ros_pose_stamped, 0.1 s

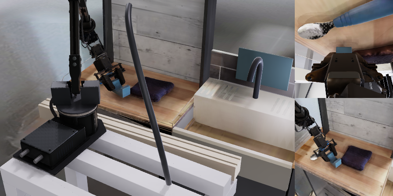R 269 84 31, -17 -67 -72, 96 -27 2, 29. Camera -679 -615 708, 72 45 -53, 53 -85 0
pose: {position: {x: 0.2687, y: 0.0836, z: 0.0314}, orientation: {x: 0.741, y: 0.558, z: -0.292, w: 0.233}}
gripper: {position: 0.0294}

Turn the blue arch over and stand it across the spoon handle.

pose: {position: {x: 0.2658, y: 0.0833, z: 0.0559}, orientation: {x: 0.733, y: 0.562, z: -0.305, w: 0.233}}
gripper: {position: 0.0000}
